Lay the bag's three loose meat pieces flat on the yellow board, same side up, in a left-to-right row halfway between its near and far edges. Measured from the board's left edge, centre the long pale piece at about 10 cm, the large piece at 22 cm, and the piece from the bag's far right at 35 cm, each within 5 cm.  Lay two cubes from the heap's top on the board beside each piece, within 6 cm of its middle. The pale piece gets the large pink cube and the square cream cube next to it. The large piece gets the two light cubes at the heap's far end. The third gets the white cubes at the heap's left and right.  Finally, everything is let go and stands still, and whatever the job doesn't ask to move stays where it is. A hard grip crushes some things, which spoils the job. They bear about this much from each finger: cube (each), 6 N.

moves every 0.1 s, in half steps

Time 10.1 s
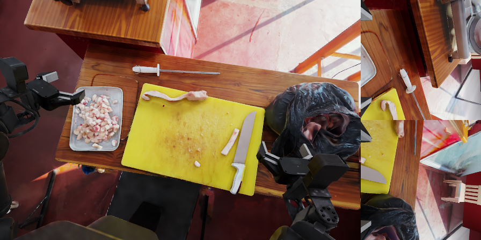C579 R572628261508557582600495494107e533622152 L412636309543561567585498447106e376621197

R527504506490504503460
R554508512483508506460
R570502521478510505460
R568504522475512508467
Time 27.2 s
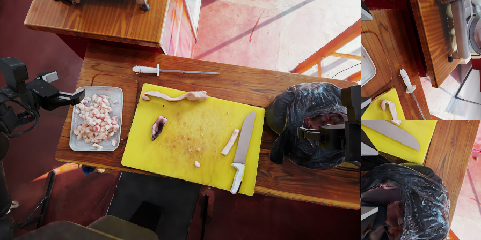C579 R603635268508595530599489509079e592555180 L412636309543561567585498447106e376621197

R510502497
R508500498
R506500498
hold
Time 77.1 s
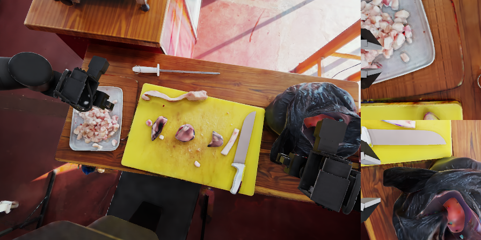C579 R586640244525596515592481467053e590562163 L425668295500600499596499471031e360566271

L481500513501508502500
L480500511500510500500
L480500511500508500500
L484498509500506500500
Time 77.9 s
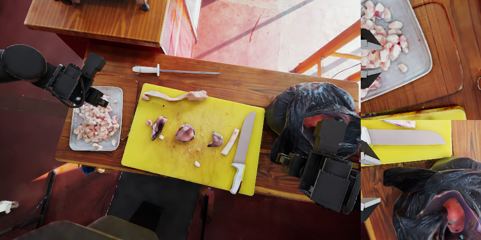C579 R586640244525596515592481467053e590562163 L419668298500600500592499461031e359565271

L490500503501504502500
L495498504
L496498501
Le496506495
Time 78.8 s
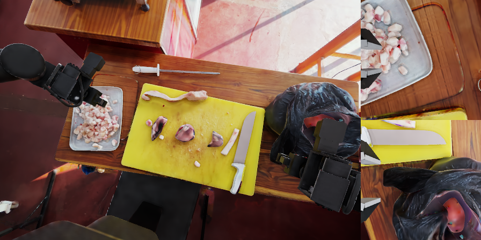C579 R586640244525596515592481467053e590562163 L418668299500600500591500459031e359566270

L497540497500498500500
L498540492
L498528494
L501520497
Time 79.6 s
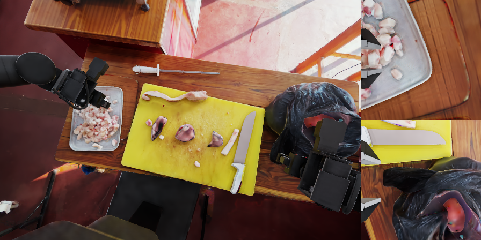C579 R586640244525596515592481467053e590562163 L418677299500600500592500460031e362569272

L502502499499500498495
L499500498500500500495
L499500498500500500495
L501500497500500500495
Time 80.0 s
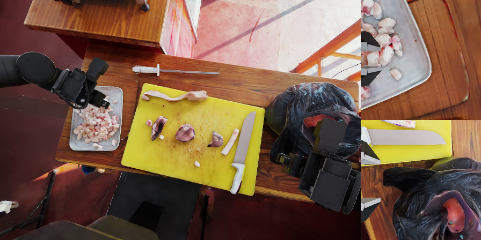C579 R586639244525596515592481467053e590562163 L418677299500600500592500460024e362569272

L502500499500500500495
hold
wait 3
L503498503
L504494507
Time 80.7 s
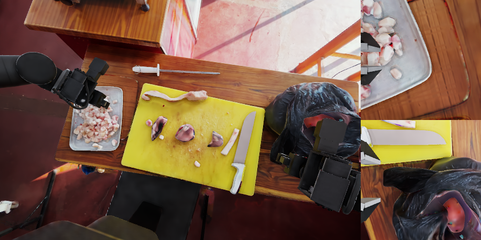C579 R586640244525596515592481467053e590562163 L418677299500600500592500460023e362569272

L502482506
L499470504
L499452498
L501440496
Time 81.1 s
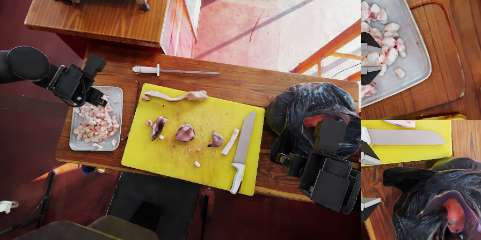C579 R586640244525596515592481467053e590562163 L417670299499600500592500460023e360567271

L501460497
L503484501
hold
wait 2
L525498488500496500500
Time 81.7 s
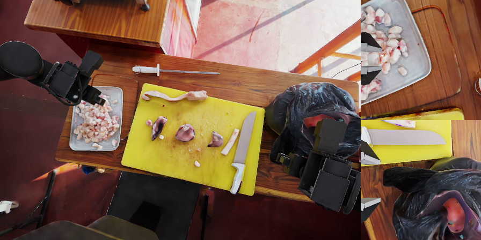C579 R586640244525596515592481467053e590562163 L418667299500600500592500461023e359566270

L551498475500490500500
L567500466499490498500
L565502466499490498500
L565500466497490499500
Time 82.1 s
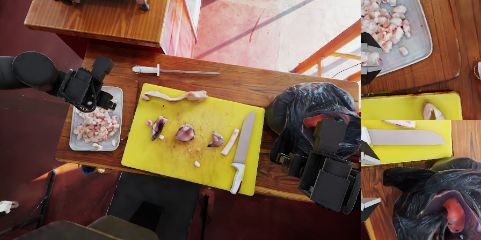C579 R586640244525596515592481467053e590562163 L430666293500600500595500469023e363568273

L565500466498488501500
L565500468500488500500e528530514
L567500466499490498500e529534512
L569500465499490498500
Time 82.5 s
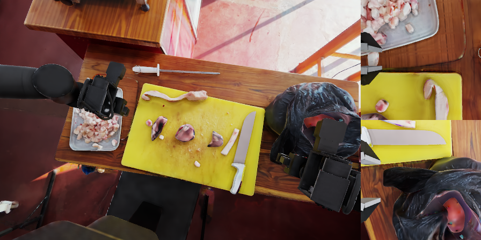C579 R586640244525596515592481467053e590562163 L443666288500600501598500478023e369573276

L567500466499488498500
L566500464497488499500
L564500464498490501500
L567498466500490500500
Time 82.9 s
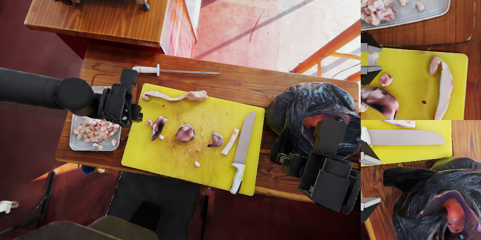C579 R586640244525596515592481467053e590562163 L456666282499600500599501487023e377578280

L565498466499488498500
L565500466499488498500
L565500466499490498500
L566500464497490499500
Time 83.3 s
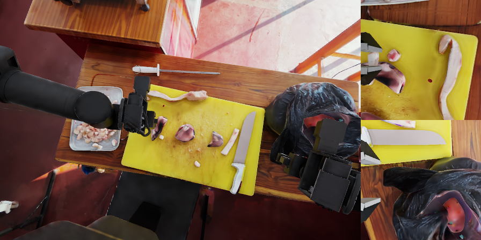C579 R586640244525596515592481467053e590562163 L469666275500600500600500495023e388583282

L565500466498488501500
L565500468500488500500
L565500468500488500500
L564500471500488500500
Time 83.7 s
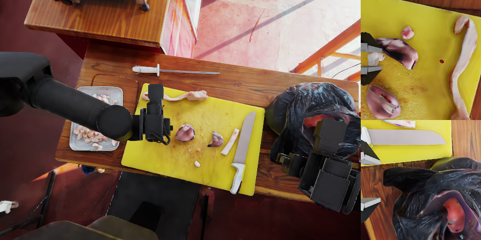C579 R586640244525596515592481467053e590562163 L482665269500600500600500504023e402589283

L565500473499488498500e575504505
L564500471499488498500e579498504
L563498473503488501500
L564502471503488501500
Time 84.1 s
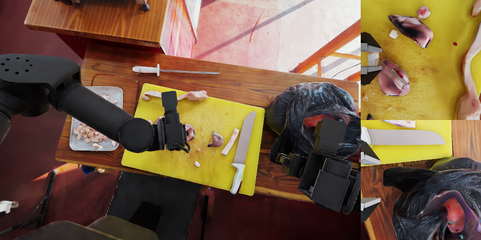C579 R586640244525596515592481467053e590562163 L495665263500600500599500514023e417590282

L563504469500488500500
L554518472499490498500
L541530476499492498500e551508483
L526530483e541500489
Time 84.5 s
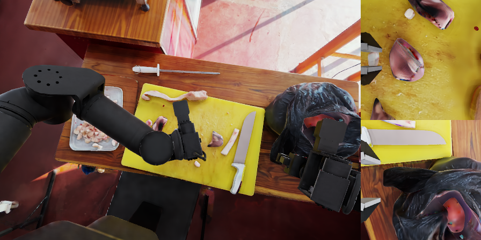C579 R586640244525596515592481467053e590562163 L505669257501600499598499520023e428593278

L511528494
L504530501503498501500
L499530498
L502524499
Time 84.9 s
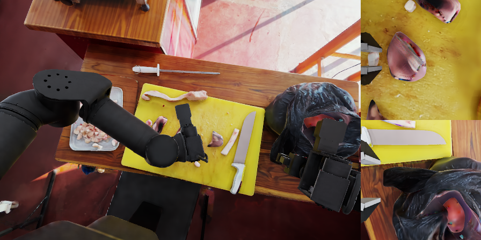C579 R586640244525596515592481467053e590562163 L506674256500600500598500521023e430594277

L501520502
L502516499
L502514499
L500514500
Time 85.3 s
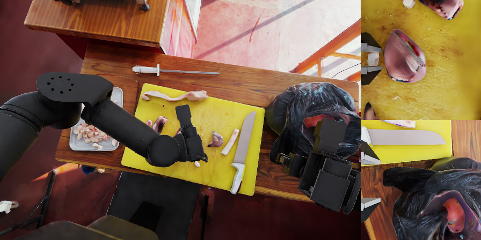C579 R586640244525596515592481467053e590562163 L506677256500600500598500521023e431596276

L501512502
L501508504
L502504508
L502502506500500500508
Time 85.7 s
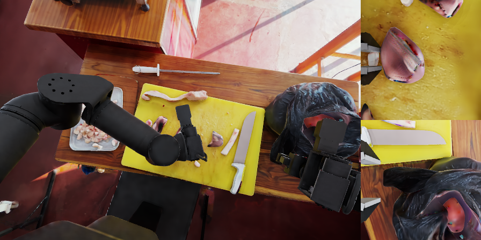C579 R586640244525596515592481467053e590562163 L506678257500600500598500520023e431596276

L503502503500498500508
L503500503500498500506
hold
hold
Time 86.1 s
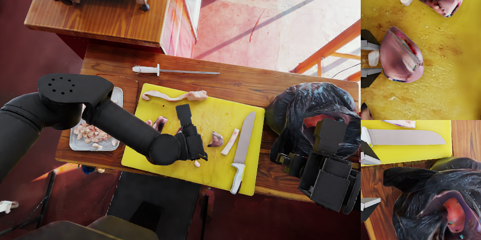C579 R586639244525596515592481467053e590562163 L506678257500600500598500521030e431596276

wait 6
L501472504
L502444508
L492434515
L478440518
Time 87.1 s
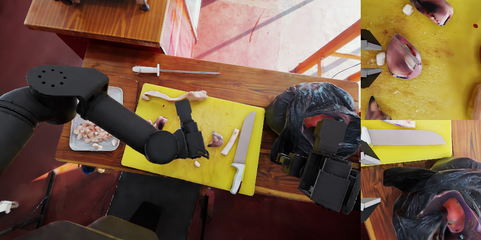C579 R586640244525596515592481467053e590562163 L505668259500600500598500521030e428592279

L456466521500498500495
L444488522499496498495
L436502529500496500495
L437502533
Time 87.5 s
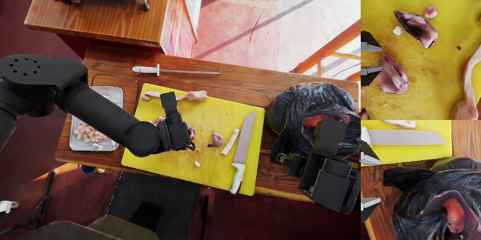C579 R586640244525596515592481467053e590562163 L496666263500600499597500524025e419590282

L439502532502498499500
L437502533
L437504531500496500500e438476510
L438502535e439476507
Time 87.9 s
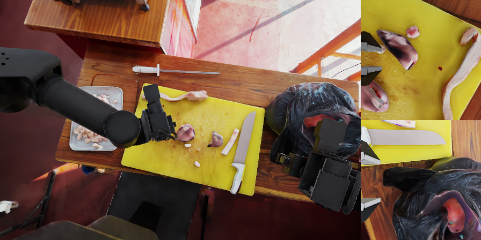C579 R586640244525596515592481467053e590562163 L482667271500600500596500527024e404586284

L437502533500498500500
L439502532500496500500
L439502532
L439502532502498499500
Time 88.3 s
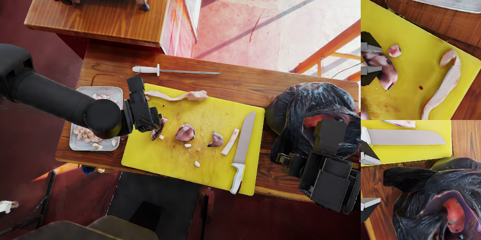C579 R586640244525596515592481467053e590562163 L470667278500600500596500529024e392582283

L437504533502496499500
L437502533
L439502532501496502500
L439502532
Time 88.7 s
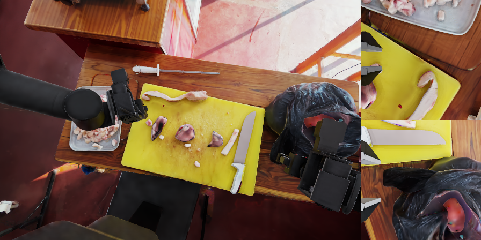C579 R586639244525596515592481467053e590562163 L459668284500600500595500532024e381579281

L439504532500496500500e441492473
L436504536e442494471
L436504536500496500500
L438502535500496500500
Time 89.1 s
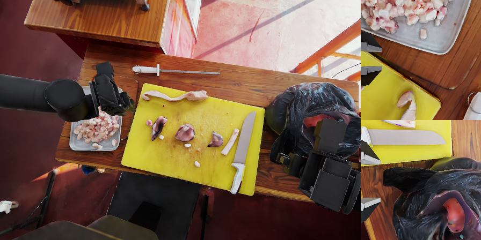C579 R586639244525596515592481467053e590562163 L445669291500600500594500534024e370576276

L438502537500494500500
L438502535
L438502535501496502500
L436504536501496502500
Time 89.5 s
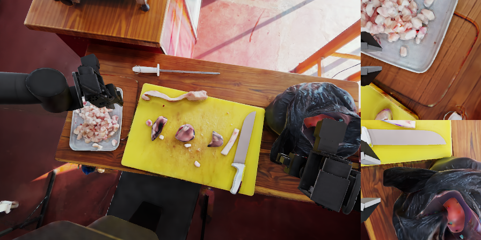C579 R586639244525596515592481467053e590562163 L433669298500600500593500536024e362573271

L441504532500496500500e468498473
L450502527e473500475
L461502521500496500500
L477502514
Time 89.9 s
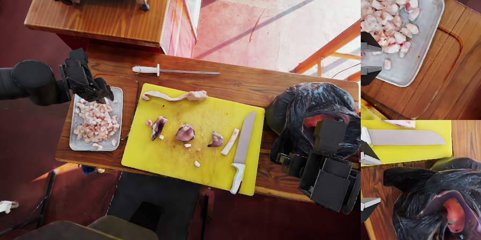C579 R586639244525596515592481467053e590562163 L424669303500600500592500538024e358572267

L482502510
L482500508
L478500511
L484500509
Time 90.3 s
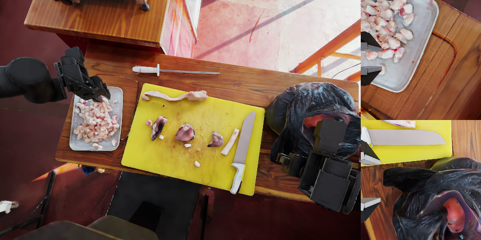C579 R586639244525596515592481467053e590562163 L420670305500600499592500539024e357572266

L488500508502498499500
L488500508
L487500506
L487500506
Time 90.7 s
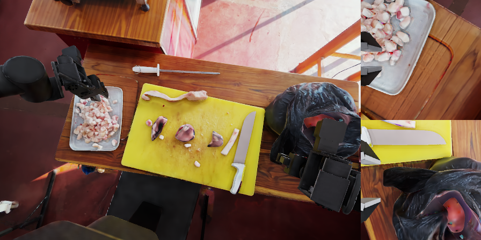C579 R586639244525596515592481467053e590562163 L418670306501600500592500540024e356571266

L491498505
L494498506
L497500505
L497500503
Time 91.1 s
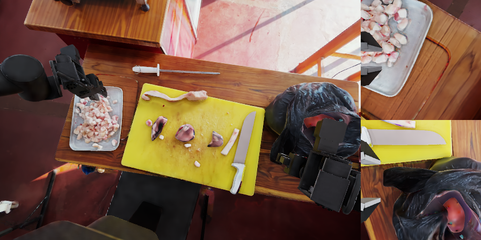C579 R586639244525596515592481467053e590562163 L417670307500600500592500540024e356571265

hold
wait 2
L499518496
L498540492
L495542491
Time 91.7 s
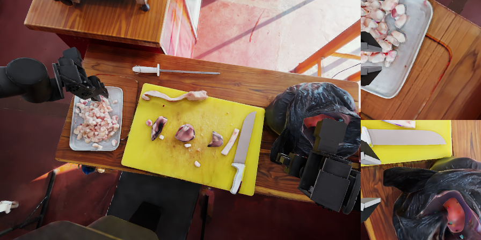C579 R586639244525596515592481467053e590562163 L417673307501600501592499539024e356572266

L496530495
L497520499
L497518497
L498514501
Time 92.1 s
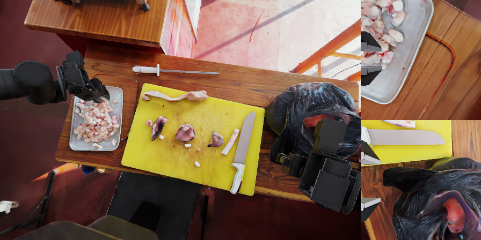C579 R586639244525596515592481467053e590562163 L417678306501600500592499539024e358574267

L502508506
L501504504498498501495
L500502500498498501495
L500500500500500500495
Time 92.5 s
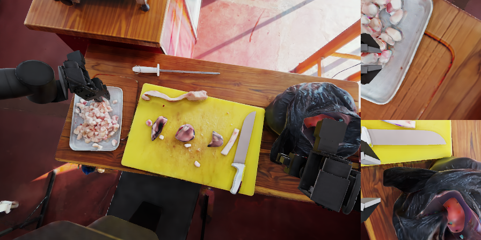C579 R586639244525596515592481467053e590562163 L417679307500600500592500540020e358574267

L500500500500500500495
L500500500500500500495
L500500500500500500495
L500500500500500500495
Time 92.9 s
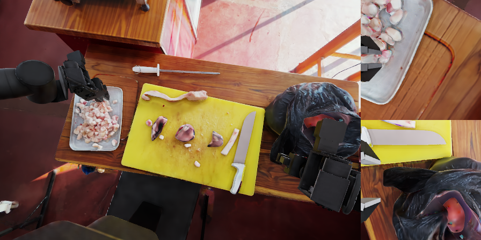C579 R586639244525596515592481467053e590562163 L417679307500600500592500540014e358574267

hold
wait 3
L501498504
L502494508
L502482506
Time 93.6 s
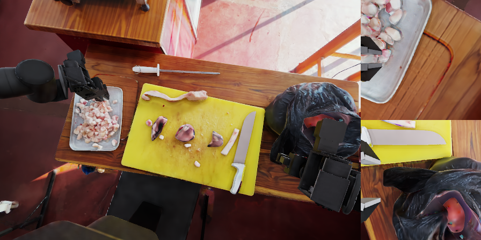C579 R586639244525596515592481467053e590562163 L417678308500600500592500540014e358574267

L501470504
L501452496
L499440492
L503460497
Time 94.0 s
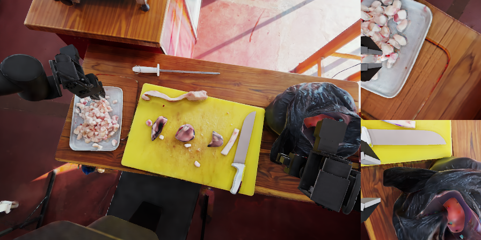C579 R586639244525596515592481467053e590562163 L416670307500600500592500540014e356571265

L504486501
hold
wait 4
L526498489500498500500
L552498479500494500500
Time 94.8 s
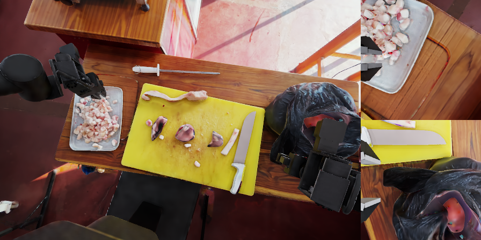C579 R586639244525596515592481467053e590562163 L420668306500600500591500542013e356571266

L568498471500494500500
L567498472500494500500
L567498472499494498500
L567498472497494499500
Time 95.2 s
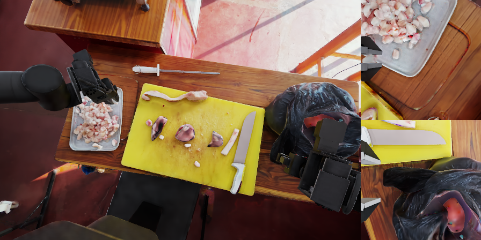C579 R586639244525596515592481467053e590562163 L433668301500600500588500547013e362575271

L567498474498494501500e537536517
L567496474500494500500e538540515
L568498471499494498500
L567498474499494498500
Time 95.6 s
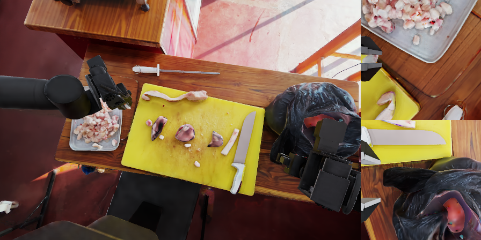C579 R586639244525596515592481467053e590562163 L446667296499600500586501552013e371581274

L568498476501494497500
L567498474502494499500
L567498474500494500500
L567498474499494498500
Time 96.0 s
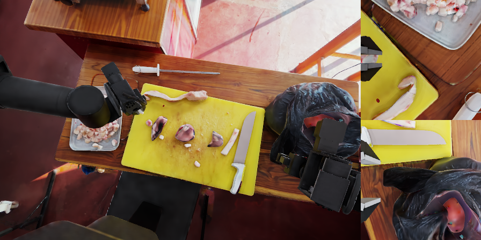C579 R586639244525596515592481467053e590562163 L458666291500600500583500555013e381586278

L564498477500492500500
L564498477500492500500
L567498478502494499500
L565498479502494499500
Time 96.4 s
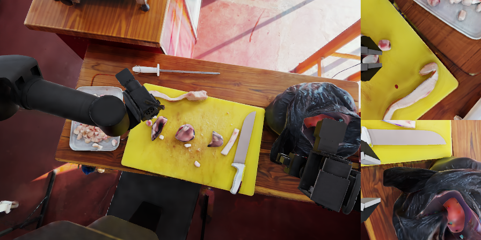C579 R586639244525596515592481467053e590562163 L473666286500600500580500560013e396591280

L566500476500494500500e573504512
L563500475500492500500e575500509
L565498479502492499500
L564502477500492500500
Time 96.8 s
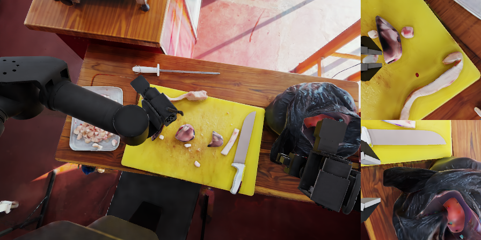C579 R586639244525596515592481467053e590562163 L486665280500600500576500565013e410592281

L553520476
L540530481500496500500
L523530486
L510530492
